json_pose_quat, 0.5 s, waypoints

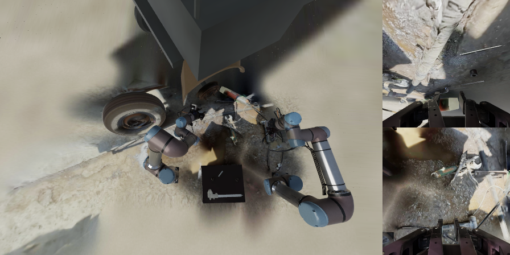R 372 -255 301, 0 1 -100, 100 -3 0, 24. L 564 225 103, 55 -57 -61, 70 72 -5, 40. Camera 90 299 1480, 22 1 -97, 5 -100 0
{"right": {"position": [0.372, -0.255, 0.301], "rotation": [0.003, -0.718, -0.696, -0.001], "gripper": 0.024}, "left": {"position": [0.564, 0.225, 0.103], "rotation": [0.402, 0.327, 0.835, -0.185], "gripper": 0.040}}

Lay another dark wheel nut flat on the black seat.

{"right": {"position": [0.372, -0.256, 0.302]}, "left": {"position": [0.635, 0.249, 0.039], "rotation": [0.433, 0.268, 0.850, -0.139]}}
